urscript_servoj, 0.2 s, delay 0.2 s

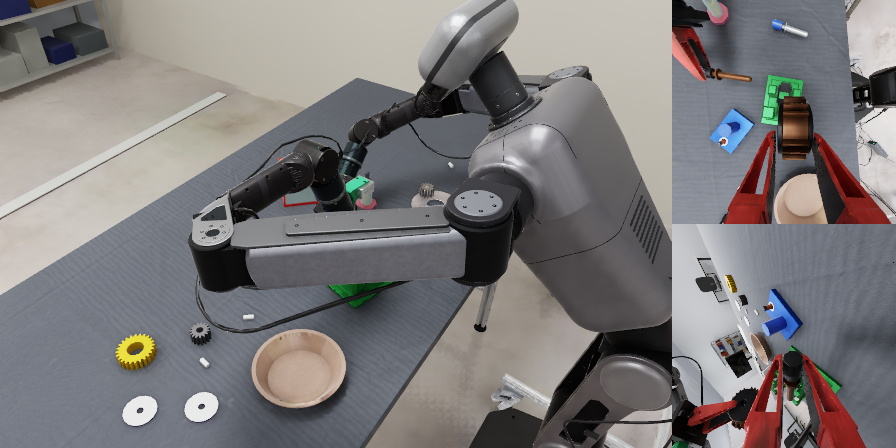R joints 19 145 -87 22 -39 46, 446 -60 97, -3 79 -62, -20 -61 -77, 19. L joints -36 143 -47 3 67 2, 300 73 195, -11 -38 -92, -99 16 5, 34. Camera -140 808 906, 42 -66 -63, -84 -54 0
servoj([0.3252, 2.5249, -1.5179, 0.3782, -0.6867, 0.8094]) # right
rq_move(200) # right
servoj([-0.6309, 2.4919, -0.8131, 0.0563, 1.1734, 0.0297]) # left
rq_move(159) # left

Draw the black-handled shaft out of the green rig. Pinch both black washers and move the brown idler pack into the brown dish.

rq_move(255) # right
servoj([-0.4986, 2.1735, -0.8936, -0.0214, 1.1978, -0.1993]) # left
rq_move(255) # left
